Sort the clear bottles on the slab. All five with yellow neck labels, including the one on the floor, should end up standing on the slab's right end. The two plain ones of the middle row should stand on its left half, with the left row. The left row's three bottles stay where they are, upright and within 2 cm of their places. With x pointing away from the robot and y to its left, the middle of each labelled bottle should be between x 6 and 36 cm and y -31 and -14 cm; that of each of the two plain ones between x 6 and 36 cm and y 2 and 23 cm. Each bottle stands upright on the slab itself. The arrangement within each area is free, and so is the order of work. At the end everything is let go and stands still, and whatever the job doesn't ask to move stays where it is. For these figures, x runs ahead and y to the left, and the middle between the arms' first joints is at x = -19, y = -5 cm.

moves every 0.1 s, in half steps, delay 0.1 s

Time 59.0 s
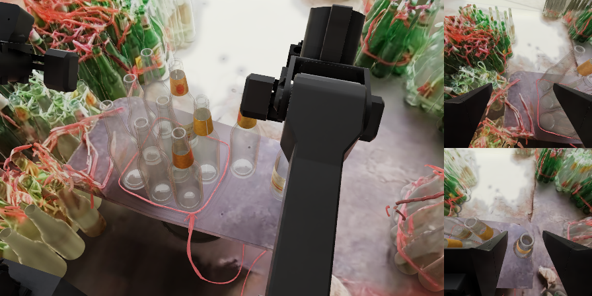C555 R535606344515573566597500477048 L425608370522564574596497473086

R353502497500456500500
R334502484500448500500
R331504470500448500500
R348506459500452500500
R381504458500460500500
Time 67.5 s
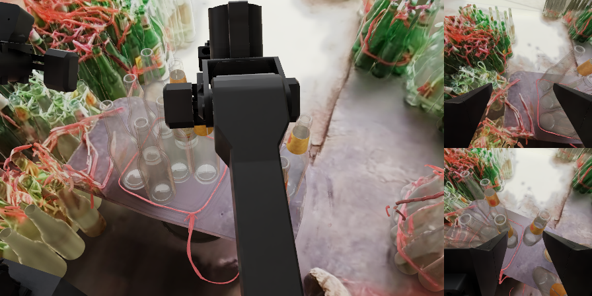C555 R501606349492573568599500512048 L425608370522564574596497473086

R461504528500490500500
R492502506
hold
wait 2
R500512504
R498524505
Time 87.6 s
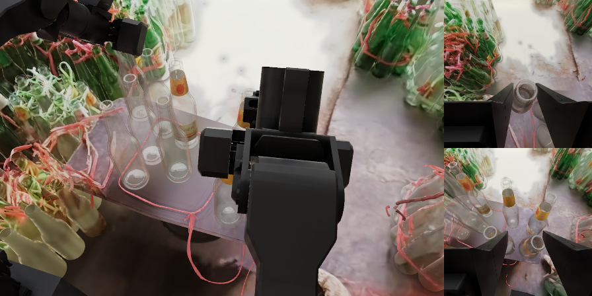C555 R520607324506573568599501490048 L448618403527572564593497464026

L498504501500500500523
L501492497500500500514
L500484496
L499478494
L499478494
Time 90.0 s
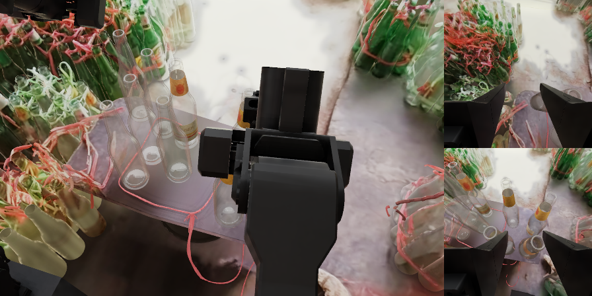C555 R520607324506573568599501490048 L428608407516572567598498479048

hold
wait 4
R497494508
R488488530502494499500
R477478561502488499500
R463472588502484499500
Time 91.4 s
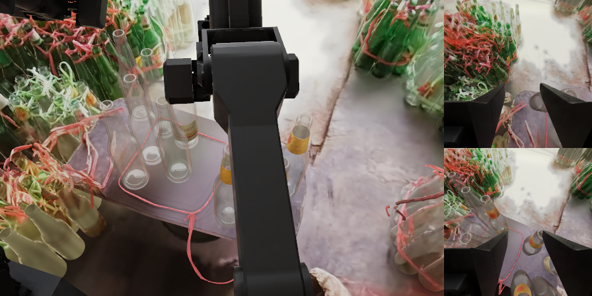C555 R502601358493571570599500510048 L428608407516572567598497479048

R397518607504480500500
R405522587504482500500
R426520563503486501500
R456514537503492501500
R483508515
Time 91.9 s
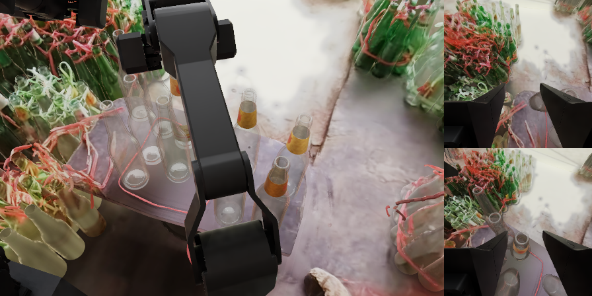C555 R480606380482569570597500525048 L428608407516572567598497479048

R496502504
hold
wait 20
R503512501
R501524502
R501526502
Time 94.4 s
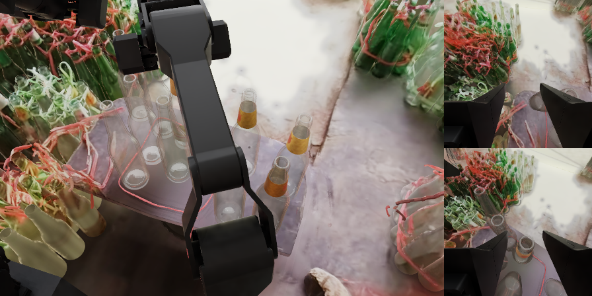C555 R478608381481569570597500526048 L428608407516572567598497479048

R501526502
R501526502
R502526504
R501520502
R501516502
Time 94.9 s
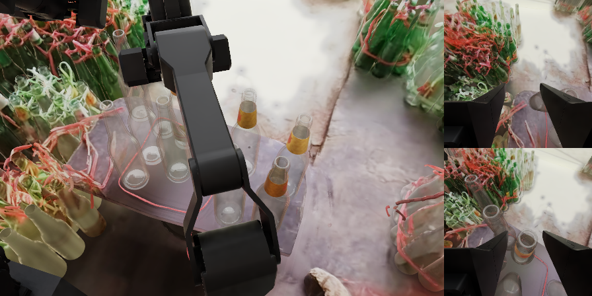C555 R479615382481569570597500526048 L428608407516572567598497479048

R500508500500500500485
R500502500500500500485
R500500500500500500463
R500500500500500500469
R500496500500500500474
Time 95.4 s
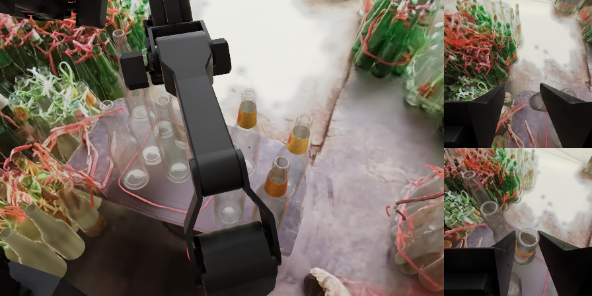C555 R479617382481569570597500526026 L428608407516572567598497479048

R500492500500500500475
R500480500500500500475
R500472500
R500466500
R500462500
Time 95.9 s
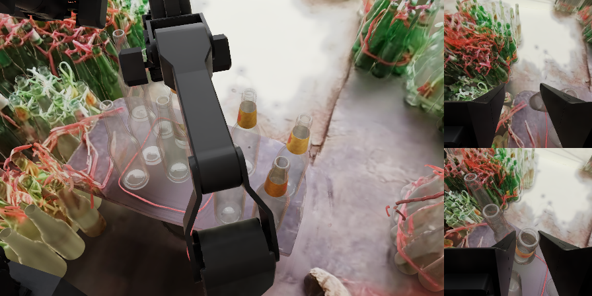C555 R479614381481570569597500526026 L428608407516572567598497479048

R500464500
R500464500
R500464500
R502464499
R500466500
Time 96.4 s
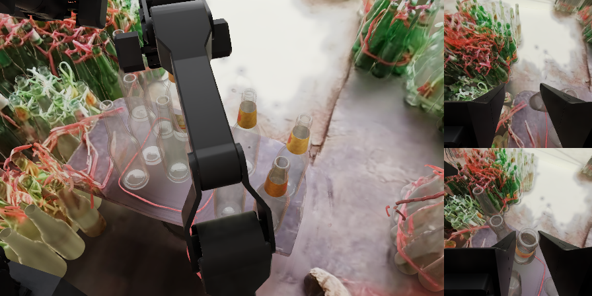C555 R479607382481570569597500526026 L428608407516572567598497479048

R500478500
R500490500
R500496500
R500496500
R500494500
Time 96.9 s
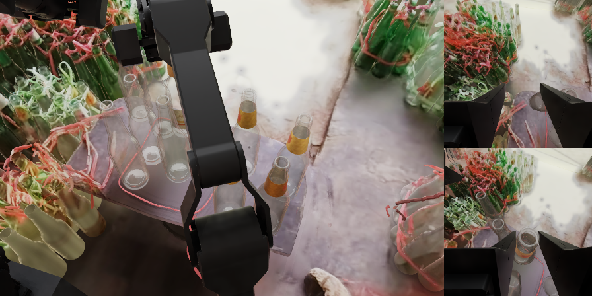C555 R479604382481570569597500526026 L428608407516572567598497479048

R503492501
R500496500
hold
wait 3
R527498505501506502490
R595498511501520502490
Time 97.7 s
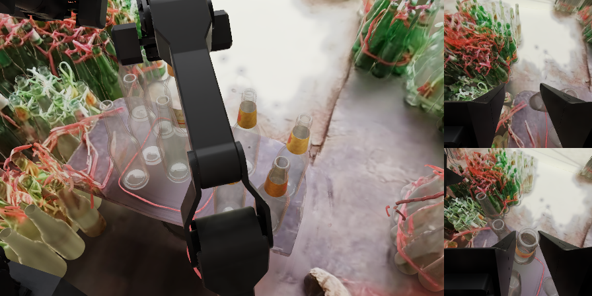C555 R479603382481570569597500526026 L428608407516572567598497479048

R668500510500536500490
R709500499499546498490
R696500485500544500490
R632502482500530500490
R554502491500512500490
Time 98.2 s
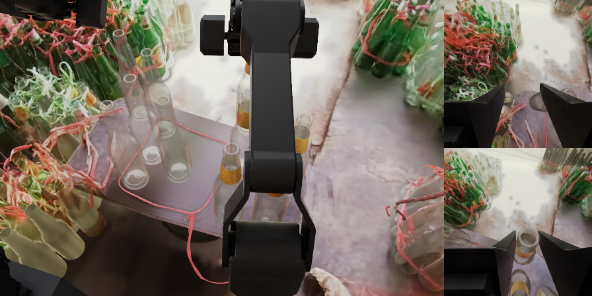C555 R521603381504569572600500494026 L428608407516572567598497479048

R505500497
R496500500
hold
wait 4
R508504494500502500490
R528510475500508500490
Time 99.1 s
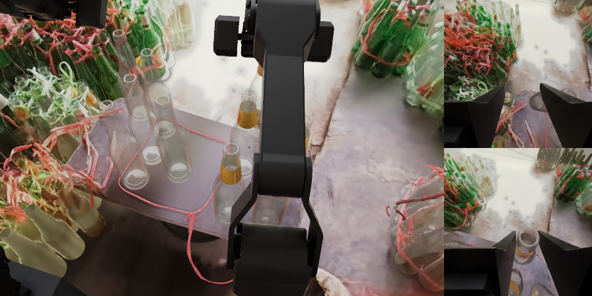C555 R524603380506569572600500492026 L428608407516572567598497479048

R548522454500512500490
R559532439500516500490
R553534440500514500490
R535526458500510500490
R513510482
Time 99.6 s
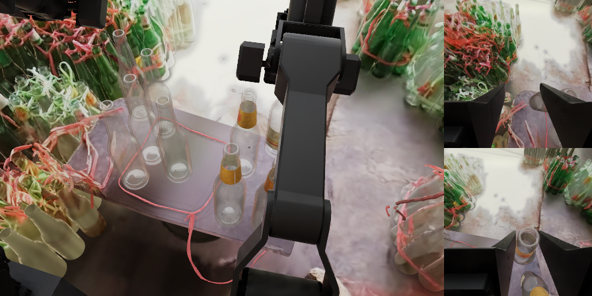C555 R536609368513569571598500481026 L428608407516572567598497479048

R502502495
hold
hold
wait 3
R499510503
R499520503
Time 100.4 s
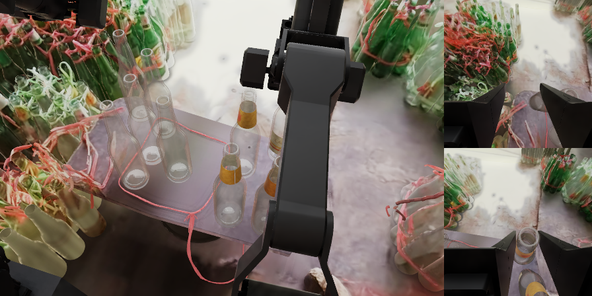C555 R537610367514569571598500480026 L428608407516572567598497479048

R500528500
R500530500
R500524500
R500516500
R500512500
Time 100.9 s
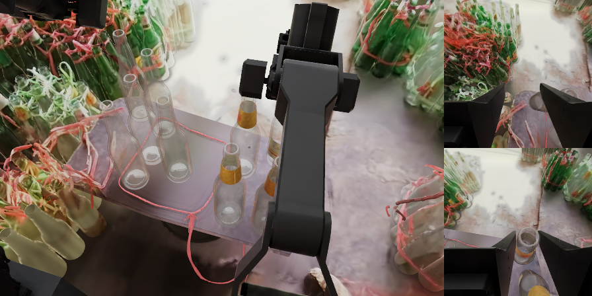C555 R537616367514569571598500481026 L428608407516572567598497479048

R500508500
R497506499500500500504
R497504499
R500502500500500500523
R500502500498500501523
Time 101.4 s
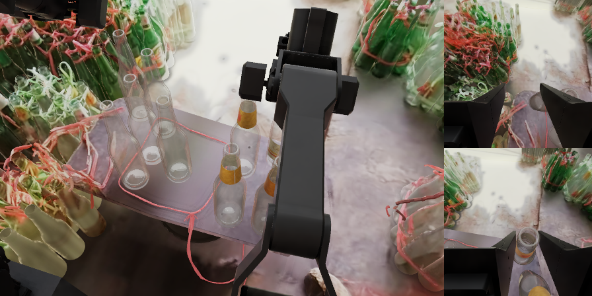C555 R537617367514568572598500480030 L428608407516572567598497479048

R499492498498500501514
R498482496
R500474496
R500474496
R498476496500500500538
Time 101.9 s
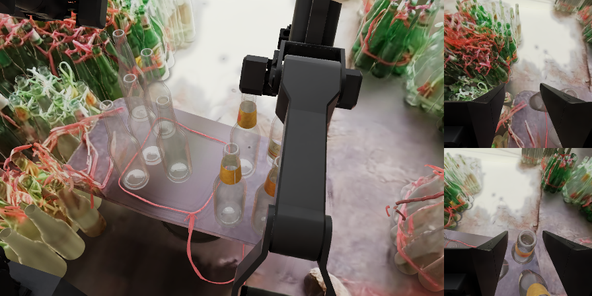C555 R537612366514568572598500481048 L428608407516572567598497479048

R500478496498500501538
R500476496498500501524
R500474496
R499486498
hold
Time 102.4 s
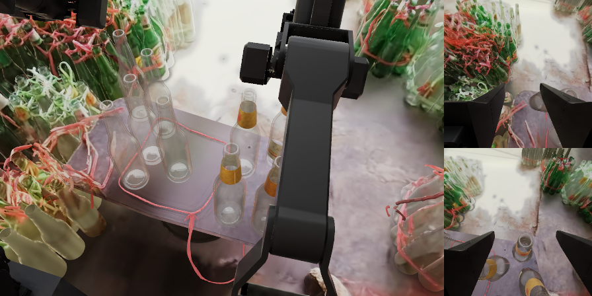C555 R537606365514568572598500481086 L428608407516572567598497479048

hold
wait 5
L519500488500504500500
L566496458500516500500
L623496415498534501500
L658498373500546500500
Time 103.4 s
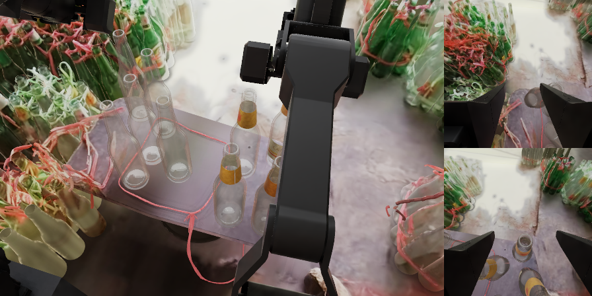C555 R537606365514569571598500481086 L437607401521572566596498471048

L666504340500554500500
L646510323500556500500
L613512328498550501500
L577512357500540500500
L542510410500526500500
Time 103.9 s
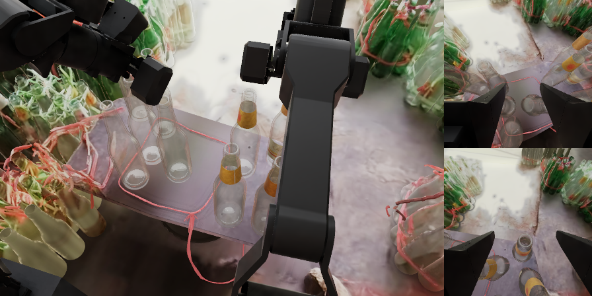C555 R537606365514569571598500481086 L472608361548572550574497433048

L515504463500510500500
L502502495
hold
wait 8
L501512502
L504522504
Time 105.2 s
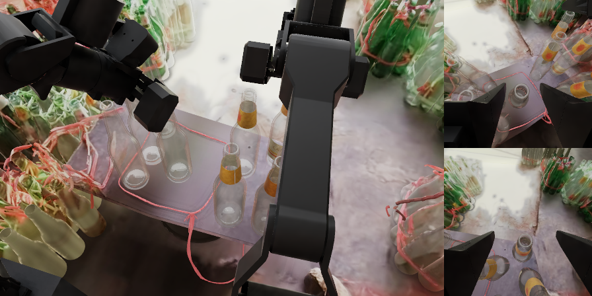C555 R537606365514569571598500481086 L476609353552572546569497427048

L506526504
L504526504
L506528504
L504524504
L502520504
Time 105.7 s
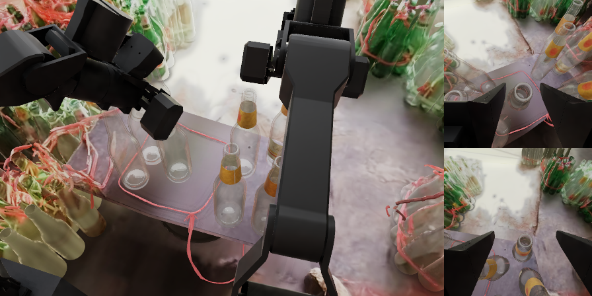C555 R537606365514569571598500481086 L477615354552572546569497428048

L500514500
L500508500500500500485
L500502500500500500485
L500500500500500500463
L500500500500500500469
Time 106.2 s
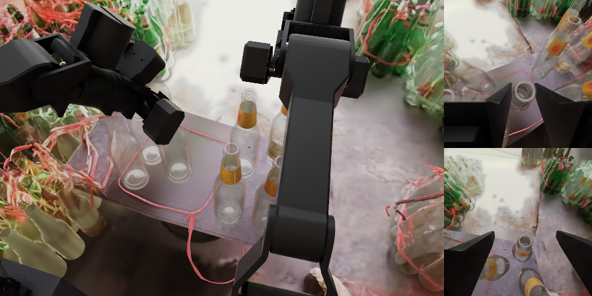C555 R537606365514569571598500481086 L477618354551572546569497428030

L500496500500500500474
L500494500500500500475
L500482500500500500475
L500470500
L500464500
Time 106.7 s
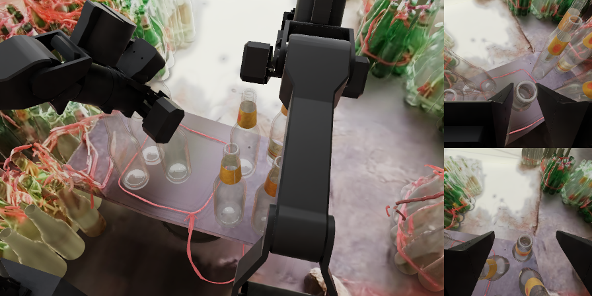C555 R537606365514569571598500481086 L476617354550573546569498428026

L500466500
L500466500
L500466500
L500466500
L499466498
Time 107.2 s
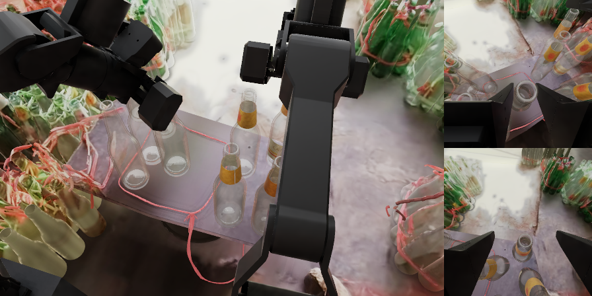C555 R537606365514569571598500481086 L476609354551573546569498428026

L500466500
L500480500
L502490499
hold
L500496500
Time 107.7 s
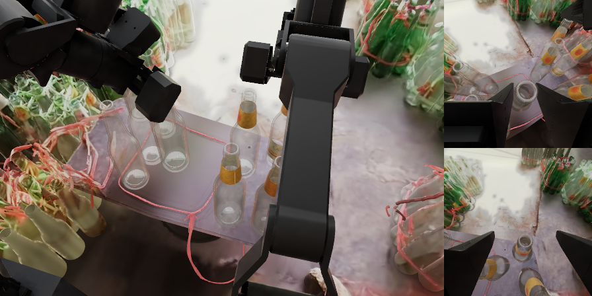C555 R537606365514569571598500481086 L477605354551573546569498428026

L500496500
L500494500
hold
hold
hold
hold
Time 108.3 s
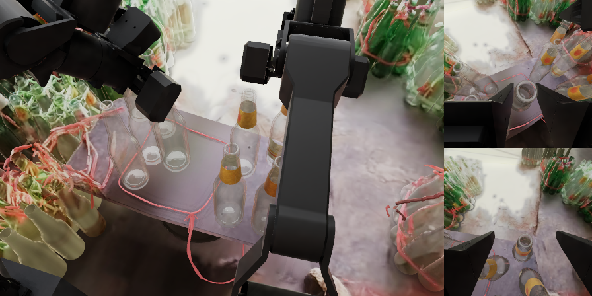C555 R537606365514569571598500481086 L477604354551573546569498428026

L493496486502502499490
L473492446500506500490
L448492403500510500490
L429496379500514500490
L422508378500516500490
L430516399500514500490
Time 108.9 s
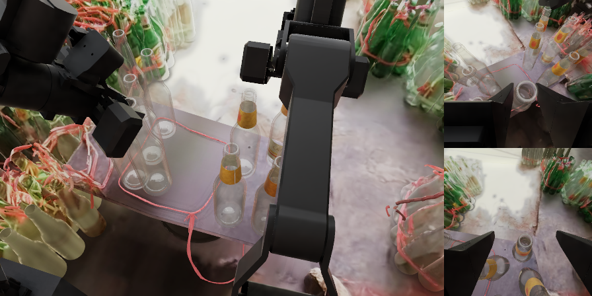C555 R537606365514569571598500481086 L466602335555572543563498422026

L450518435500508500490
L480508474
L496504496
hold
hold
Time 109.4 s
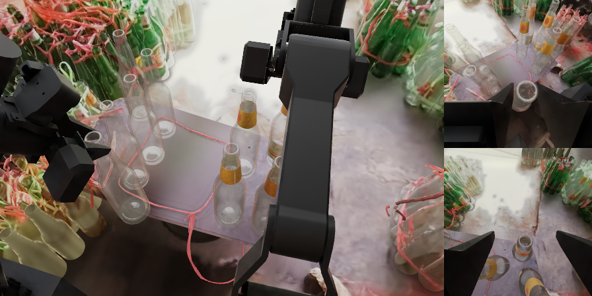C555 R537606365514569571598500481086 L457604323558572540559497419026

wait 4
L491500509498496501490
L467498528500482500490
L436500547500468500490
L410500558500456500490
L390500557500448500490
L383502547500446500490
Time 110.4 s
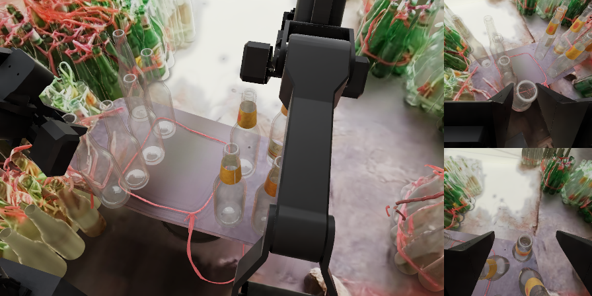C555 R537606365514569571598500481086 L443604333546572552577497436026

L392502534500450500490
L411502519500460500490
L445502510500474500490
L477502503498490501490
hold
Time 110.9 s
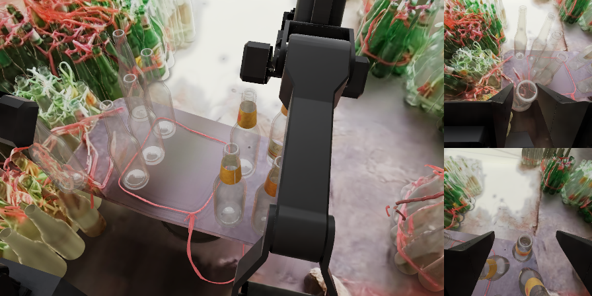C555 R537606365514569571598500481086 L422604340526572565594498466026

hold
hold
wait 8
L504498509
L515496535
L529492568
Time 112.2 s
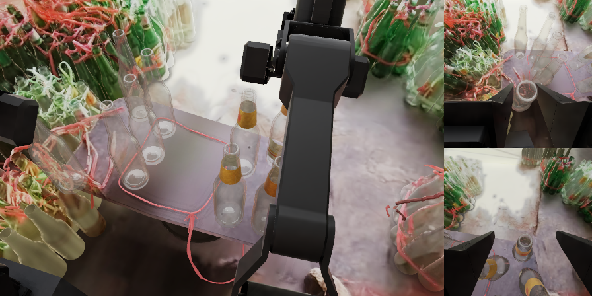C555 R537606365514569571598500481086 L422604341526572564594497465026

L543494595502502499490
L552502615502504499490
L559512623
L560522620500504500490
L555528607
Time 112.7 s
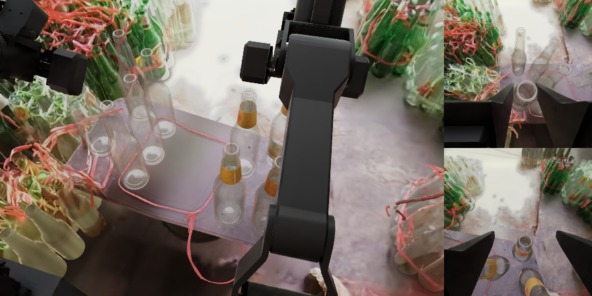C555 R537606365514569571598500481086 L434605367527572564593497463026

L544528583
L526518552
L510508520
L502500504
hold
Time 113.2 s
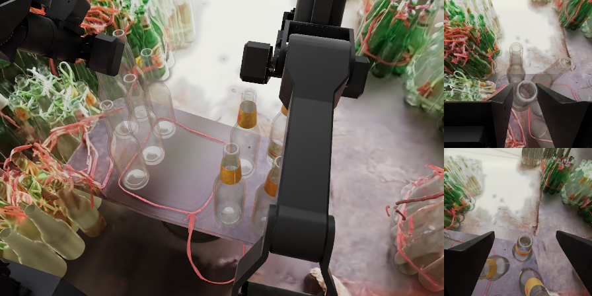C555 R537606365514569571598500481086 L442611382528572563592497462026

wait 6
L500512500
L500522500
L503528501
L501528502
L500522500
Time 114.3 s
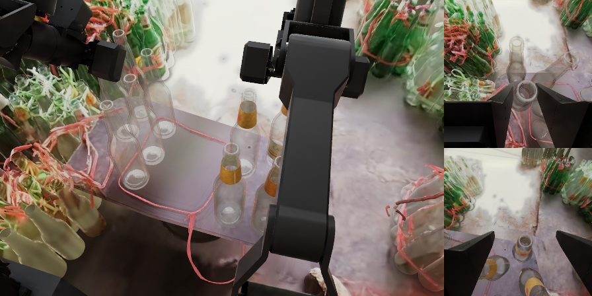C555 R537606365514569571598500481086 L442615382528572563593497462026

L500514500
L502508499
L503506501
L500504500500502500504
L500504500
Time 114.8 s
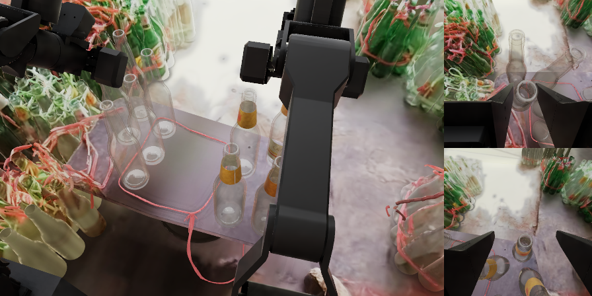C555 R537606365514569571598500481086 L442618382528572563593497462026

L500500500500500500523
L500500500498500501523
L502490499498500501514
L500480500
L499474498
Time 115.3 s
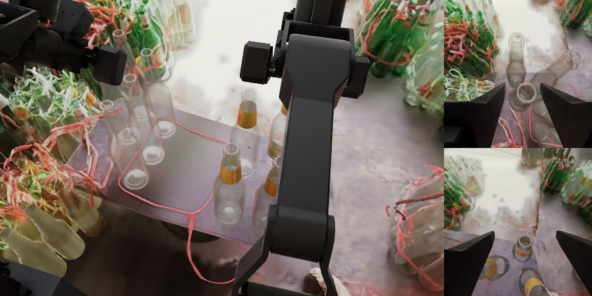C555 R537606365514569571598500481086 L442616382528572563592497462048

L499474498
L499474494
L500474491
L496476488
L496476488500502500500
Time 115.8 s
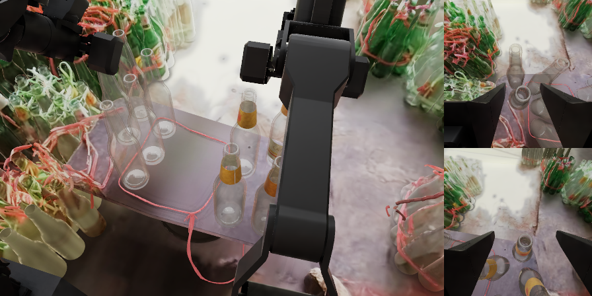C555 R537606365514569571598500481086 L442610381528572563592497462048

L496478487500502500538
L496476484500502500537
L495478485498500501524
L494478483
L496488491
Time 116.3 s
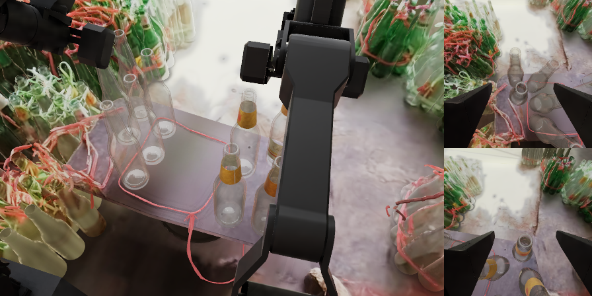C555 R537606365514569571598500481086 L441603377529572563592497461087

L498498496
hold
hold
hold
hold
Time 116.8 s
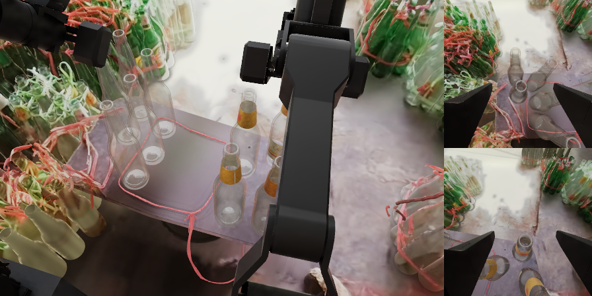C555 R537606365514569571598500481086 L441602377529572563592497461086

hold
hold
hold
hold
hold
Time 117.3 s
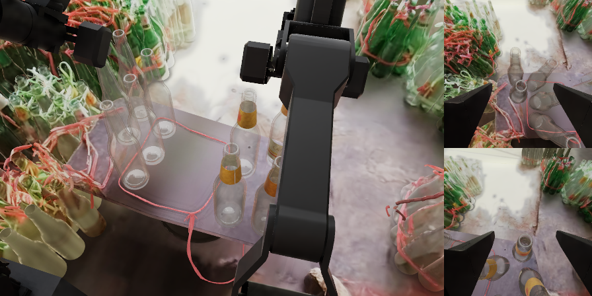C555 R537606365514569571598500481086 L441602376529572563592497461086

hold
hold
hold
hold
hold
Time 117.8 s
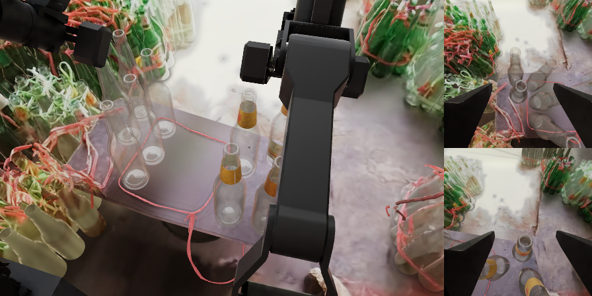C555 R537606365514569571598500481086 L441602376529572563592497461086

hold
hold
hold
hold
hold
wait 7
done
